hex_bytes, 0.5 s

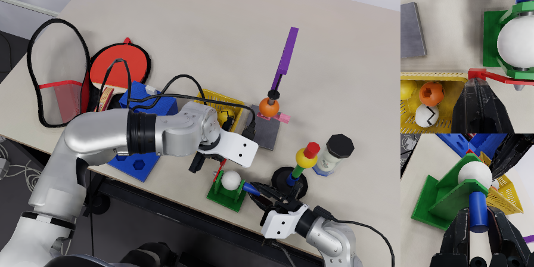R 108 613 205, -73 28 63, 29 -70 65, 16. L 44 607 274, 30 95 8, -41 20 -89, 0. Camera 687, 0 88 48, 100 0 0

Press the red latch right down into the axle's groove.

8097FC82A800800800FFF80C7FE810800800800FFF
